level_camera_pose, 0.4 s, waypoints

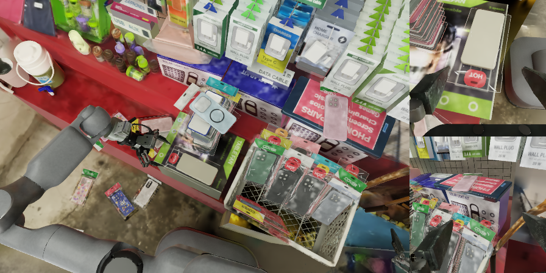R 539 791 12, -9 27 96, 99 -2 10, 88. L -146 1046 281, 69 70 -18, -23 -2 -97, 88. Camera 1392, 0 95 32, 100 0 0
R635698253491527596599498510088 L463761320569570482477498403088

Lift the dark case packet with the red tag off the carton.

L473769321557577471454500411088
